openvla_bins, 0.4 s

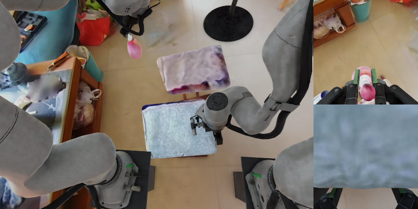R 301 143 844, 29 45 85, -7 -87 49, 91. L -141 -333 762, -35 16 92, 39 -87 30, 26. Camera 1130, -18 -38 -91

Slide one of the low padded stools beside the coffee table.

83 131 136 130 132 136 255 51 121 129 123 117 101 0
